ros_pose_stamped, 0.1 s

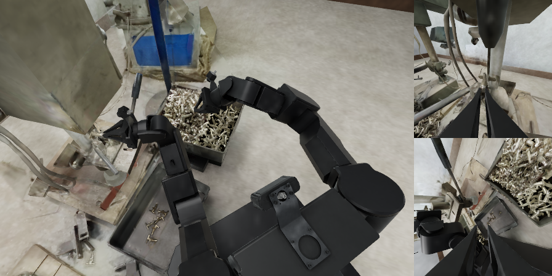R 509 -31 567, 41 56 -72, -7 -77 -64, 19. L 535 285 591, 37 93 -6, 93 -37 -2, 8. Camera 40 187 1146, 49 -27 -83, -48 -88 0
right_pose: {position: {x: 0.5085, y: -0.0314, z: 0.5671}, orientation: {x: -0.921, y: 0.103, z: -0.186, w: 0.326}}
right_gripper: {position: 0.0191}
left_pose: {position: {x: 0.5353, y: 0.2853, z: 0.5906}, orientation: {x: -0.605, y: -0.404, z: -0.564, w: 0.390}}
left_gripper: {position: 0.0076}

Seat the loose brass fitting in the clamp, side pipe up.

right_pose: {position: {x: 0.5085, y: -0.0314, z: 0.5671}, orientation: {x: -0.921, y: 0.103, z: -0.185, w: 0.326}}
right_gripper: {position: 0.0203}
left_pose: {position: {x: 0.5383, y: 0.2817, z: 0.5746}, orientation: {x: -0.609, y: -0.401, z: -0.562, w: 0.392}}
left_gripper: {position: 0.0000}
